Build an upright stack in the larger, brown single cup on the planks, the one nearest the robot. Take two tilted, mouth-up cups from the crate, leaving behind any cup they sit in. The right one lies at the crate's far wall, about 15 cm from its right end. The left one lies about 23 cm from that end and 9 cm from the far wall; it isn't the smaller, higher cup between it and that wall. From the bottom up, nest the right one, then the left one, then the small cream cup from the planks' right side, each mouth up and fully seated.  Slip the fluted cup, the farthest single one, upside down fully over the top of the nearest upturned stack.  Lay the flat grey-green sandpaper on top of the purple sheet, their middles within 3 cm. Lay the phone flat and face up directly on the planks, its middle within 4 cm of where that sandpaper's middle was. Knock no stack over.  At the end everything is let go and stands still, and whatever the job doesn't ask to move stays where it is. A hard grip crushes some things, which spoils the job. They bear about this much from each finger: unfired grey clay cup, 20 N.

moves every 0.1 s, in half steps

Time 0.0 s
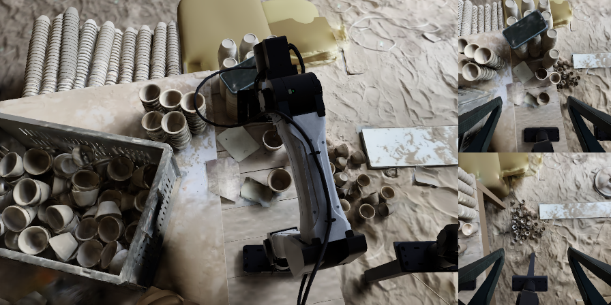C563 R644662359497588547600501503098 L521660357500587549600499501098

L506522506500494500500
L511546509500488500500
L517568515500480500495
L514570523506474501495
L512566531510468504500
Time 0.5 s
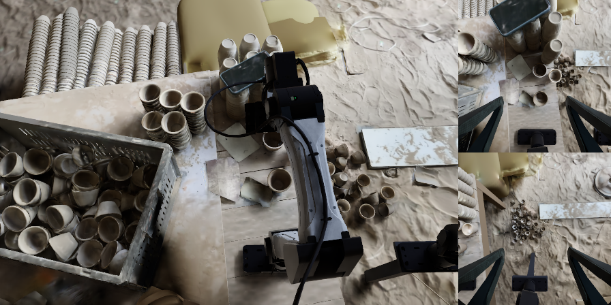C563 R644662359497588547600501503098 L525674357498590544600498507094

L501538529512472503500
L502536532514470504500
L502544532514468504500
L510564530510468504500
L505548526511472502500
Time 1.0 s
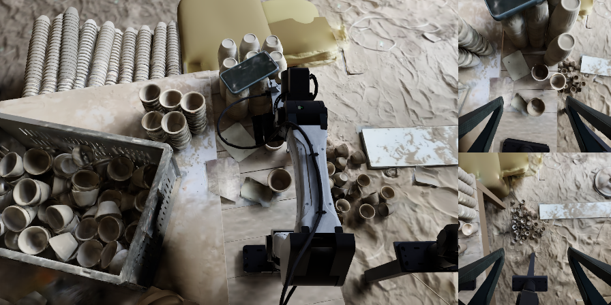C563 R644662359497588547600501503098 L528687360491590543598500520094

L502546532512470503495
L503554533512468503495
L509570531508468502495
L505556526506472501500
L503550530508472502500
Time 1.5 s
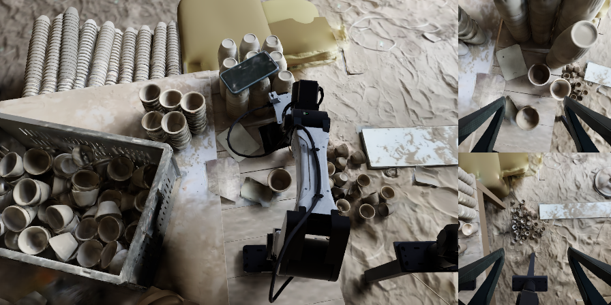C563 R644662359497588547600501503098 L531700363485589542594500534087

L503544530510472504500
L503548525509474505500
L502546520507478504500
L498534518507480504500
L498518515508484502500
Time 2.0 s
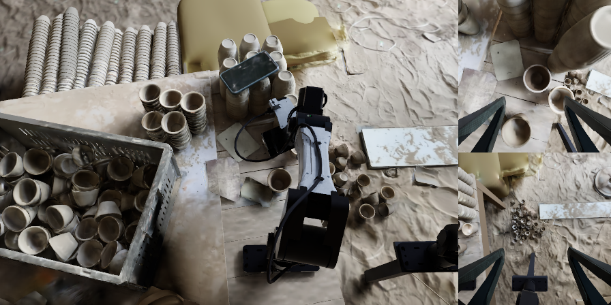C563 R644662359497588547600501503098 L533709366480589542590500544087

L497516512505486503495
L496516510504488505495
L496520507502488504500
L497522505501490506500
L498522503501490506500
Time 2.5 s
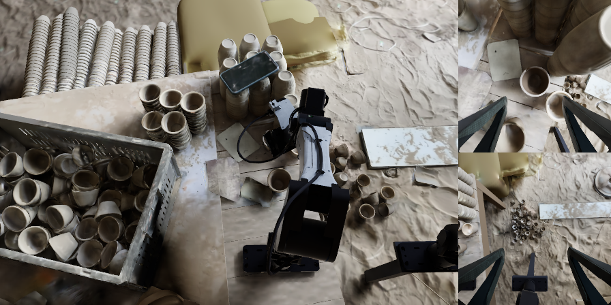C563 R644662359497588547600501503098 L534712368478588542588499548083

L498522503501490506500
L496516502500490504500
L493510500500492504500
L493504500501494506500
L493502500501496506500
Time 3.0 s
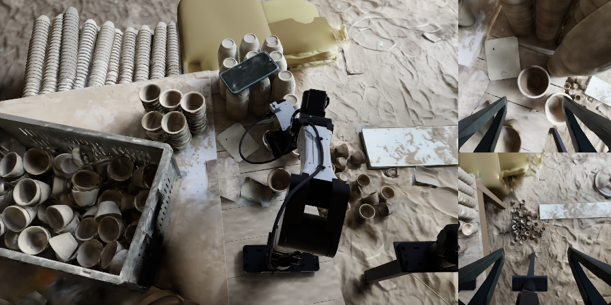C563 R644662359497588547600501503098 L534714368477588542587499550083

L493502500501496506500
L494504499500496504500
L494504499
L495504497
L497504498
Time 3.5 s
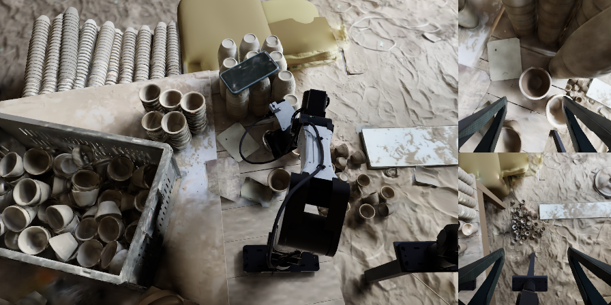C563 R644662359497588547600501503098 L533714368475587542586500552083

hold
hold
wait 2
L498516508
L496532514500498500500
L492544521
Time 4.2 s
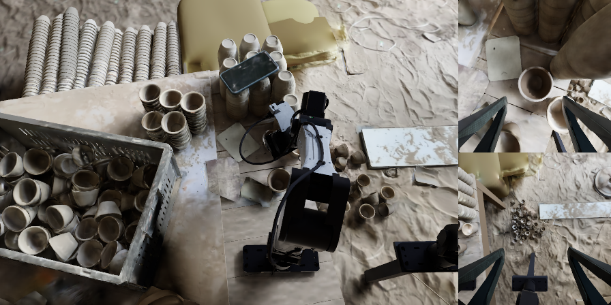C563 R644662359497588547600501503098 L533718369474588540586502552083

L493540524
L493522524
L493514524506498499500
L492512521
L491516518
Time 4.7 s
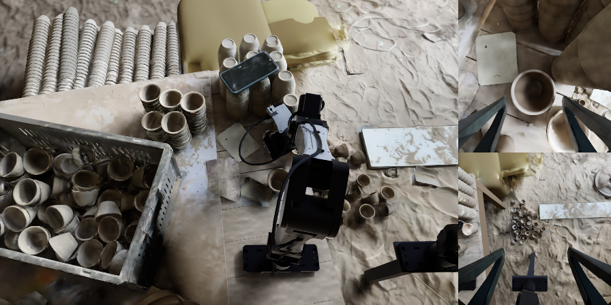C563 R644662359497588547600501503098 L533724372473588540585501553083

L492514514
L493512512
L493512512
L491514511
L491514511
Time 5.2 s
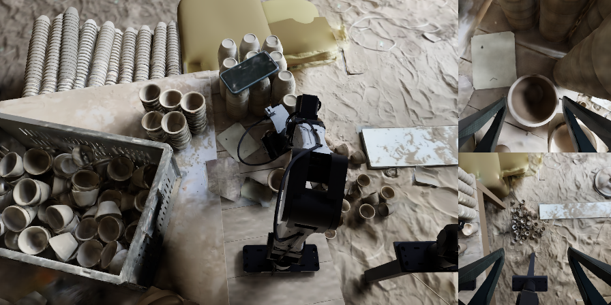C563 R644662359497588547600501503098 L531727373473587540584501554083

L495508509
L496504507
L498502503
L498502503
hold
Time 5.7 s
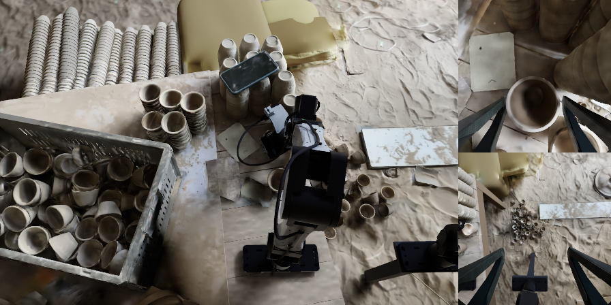C563 R644662359497588547600501503098 L531727374473587541584501554083

hold
hold
hold
hold
hold
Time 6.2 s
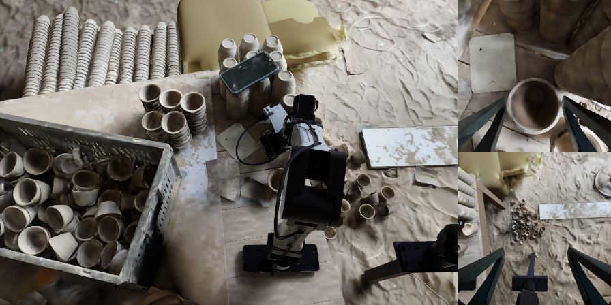C563 R644662359497588547600501503098 L531728374473587541585501553083

hold
hold
L500498500501500498495
L500498500501500498495
L500498500500500500495
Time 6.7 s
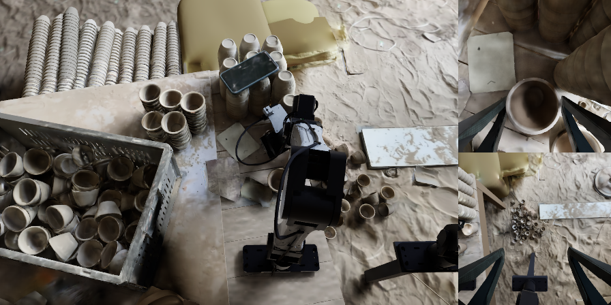C563 R644662359497588547600501503098 L531728374474588541585501553078

L500498500502500501495
L500498500502500501495
L500498500502500501495
L500498500500500500495
L500498500500500500495
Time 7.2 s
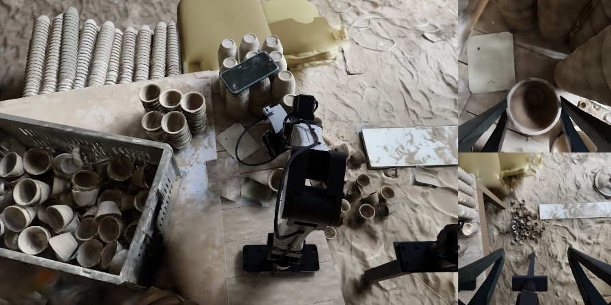C563 R644662359497588547600501503098 L531728374474587541585500553069

L500498500500500500495
L500498500500500500495
L500498500500500500495
L500498500500500500495
R484504511496502510500 L500474500500500500508
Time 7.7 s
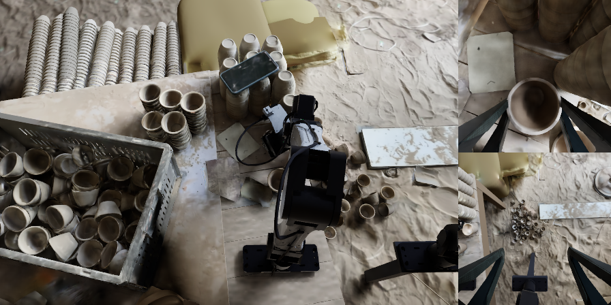C563 R644662359497588547600501503098 L531728374474587541585500553068

R469508521495504520500 L500450500
R441512539488510539500 L501420498504500498500
R416514549485512554500 L504392505510502495500
R396512554481514566495 L515380495522506480500
R389514551476518572495 L523380481529512468500
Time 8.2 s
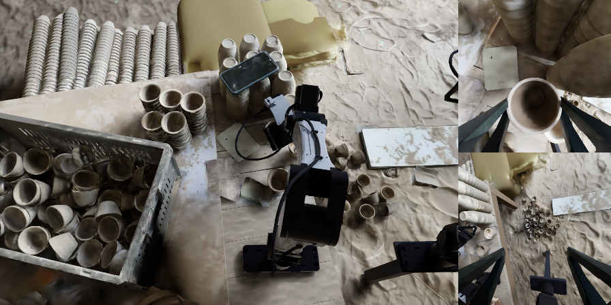C563 R634666367479590539597524496095 L532713374479586547585493552068

R384510551474518573495 L531388472533516457500
R382506550471520574500 L539396470538520450500
R382502547468520572500 L548418476537524448500
R382498542466520571500 L556430485538526446500
R384496536461518567500 L562436506544528445500
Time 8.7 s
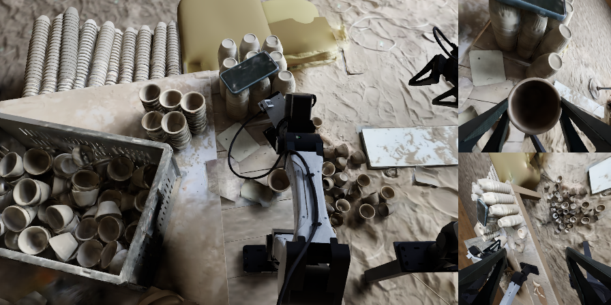C563 R614671377449582525579557475092 L536695367507574567582458538068

R385496530455516566500 L569434521549528443500
R389494528449514563495 L570430531553528441500
R391496520446514561495 L571420534557526439500
R395494515443512559495 L570408536561526439500
R395492510442510556500 L568398535566526439500
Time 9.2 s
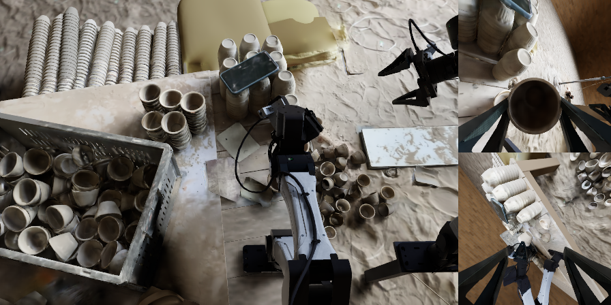C563 R595675383426566507554567449086 L547690370536549579565426516068

R401488512441510553500 L564392533567524440500
R405488509442508551500 L561386531567524440500
R421486506451506545500 L559384527565524444500
R436484505460504539500 L555386522564522446500
R460482501474502526500 L549390512559520454500
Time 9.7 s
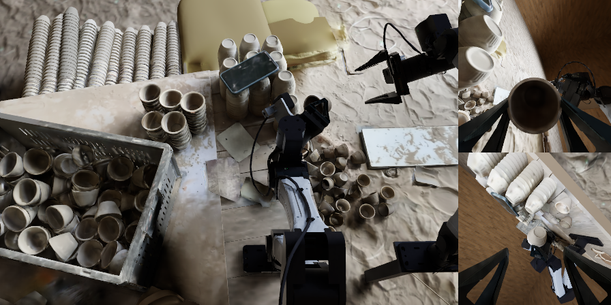C563 R582676385412548495536560428085 L555684376553513584538408490068

R475484499481500519500 L540394504556518462500
R483488497487500513500 L525404497546514474500
R486492496491498511500 L517420492536510484500
R489492495492498509500 L513438487527508491500
R489494495493498507500 L512454488520506494500
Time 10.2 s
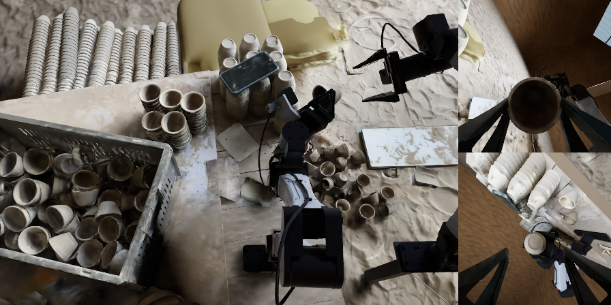C563 R580675385410543494533558425085 L558675377556493582526407474068

R490496494494498506500 L511464490517506496500
R493496496 L509470489514506497500
R497498498 L507476493511504497500
L506484494507504500500
L504492498
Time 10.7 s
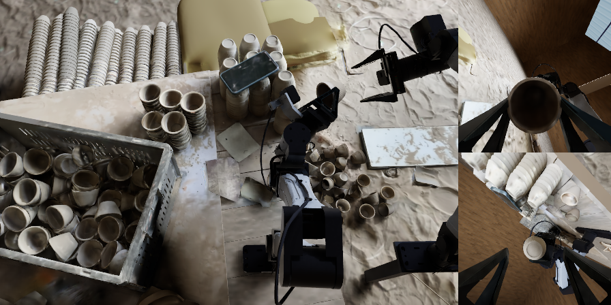C563 R579674385409541493532557424085 L559671376558487580524408468068

hold
hold
hold
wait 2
R482496491
R464494482
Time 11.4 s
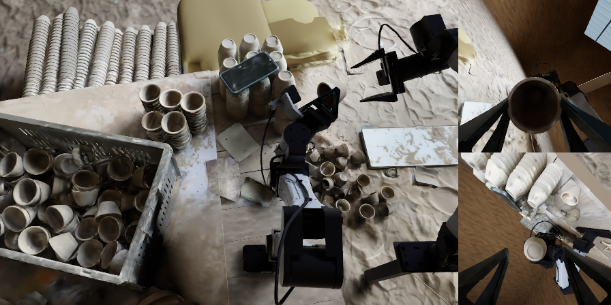C563 R578675385409541492532556424085 L560671376559487580524408467068

R445490471
R439482465
R458472477510504499500
R469470486512506500500
R475478491510506499500
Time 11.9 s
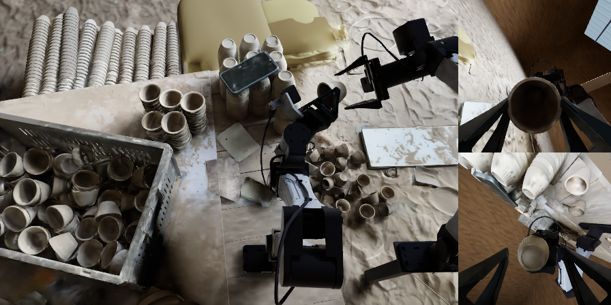C563 R567674379409540489533555423085 L560671376559487580524408467068

R483488494508506498500
R480490490509504496500
R483488490509506496500
R483484490511506497500
R488482493511504497500
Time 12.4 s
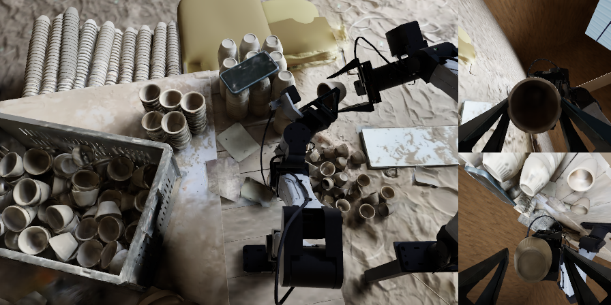C563 R562674377409540489533554422085 L560671376559487580524408468068

R490482494511504497500
R491484495510504499500
R488484493510504499500
R487484490510504499500
R491484492511504497500
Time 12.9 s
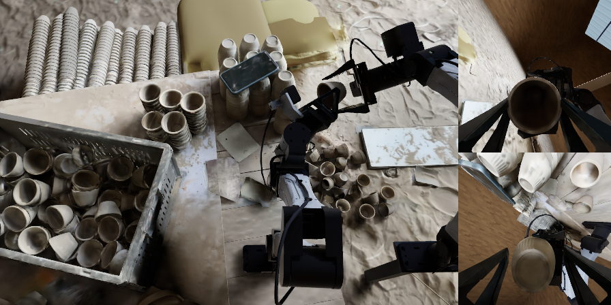C563 R559674376409540489534553422085 L560671376559487580524408468068

R498484496511506497500
R503484499511506497500
R506484499510504499495
R504486498510504499495
R504486498510504499495
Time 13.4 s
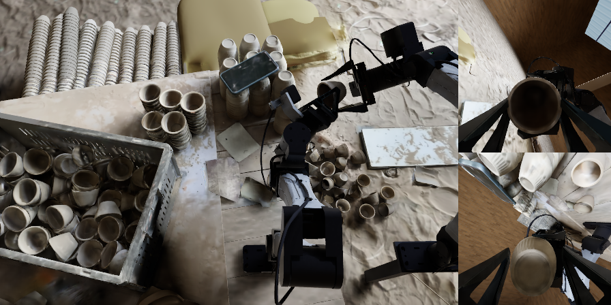C563 R559674375409541490533554423080 L560671376559487580524408468068

R504486498510504499495
R502490501507502500495
R499498502504500500495
R499506502500500500495
R500508500498500499495
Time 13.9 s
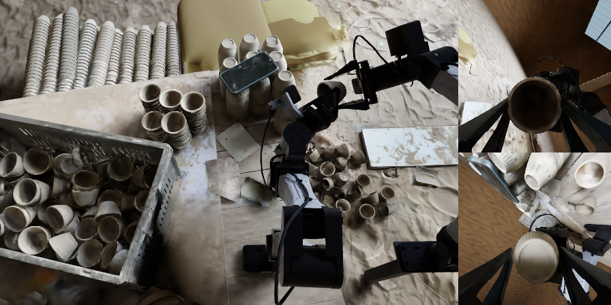C563 R559671375409541493532557425071 L560671376559487580524408468068

R500506500498500499495
R500504500498500499495
R500502500500500500495
R500502500498500499495
R500502500498500499495
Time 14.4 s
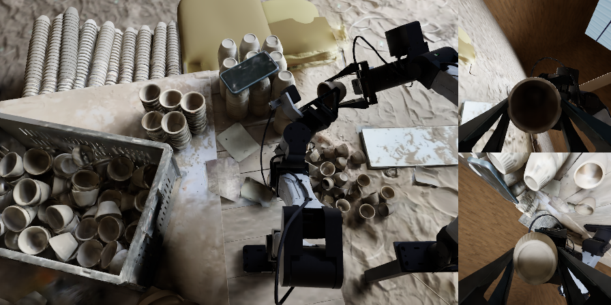C563 R559672375409542493532557424063 L560671376559487580524408468068

R500502500498500499495
R500502500500500500495
R500502500500500500495
R500502500500500500495
R500502500500500500508
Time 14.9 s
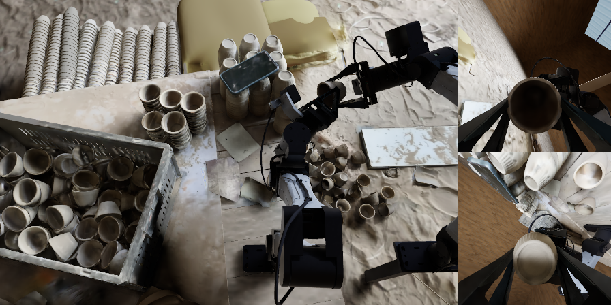C563 R559672375409542493532557424062 L560671376559487580524408468068

hold
hold
hold
L498500499500500500523
L499500497500500500523
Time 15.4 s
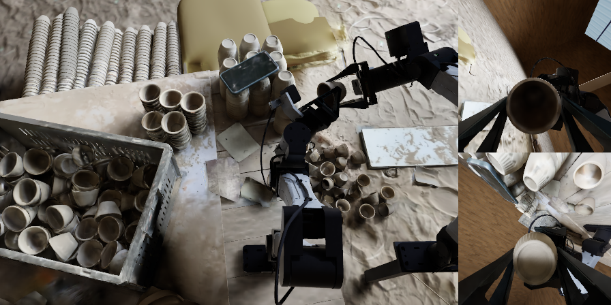C563 R559672375409542493532557424062 L560671376559487580524408468084

L501500498500500500513
R499496502
R499496502
R499496502
R499496502 L477498488
R499496502 L457498478
R499496502 L427498462496496502500
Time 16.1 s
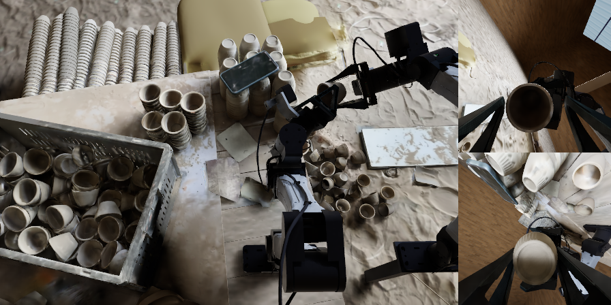C563 R560672375410542493532557424062 L555668375557485581526410465090

R497496501 L415510448491496504500
R496502502509496496500 L419524445479490511500
R492510502521492492500 L432536451470484514500
R487522506538486484500 L440548456462478519495
R485536509551482475500 L436552463459470521495
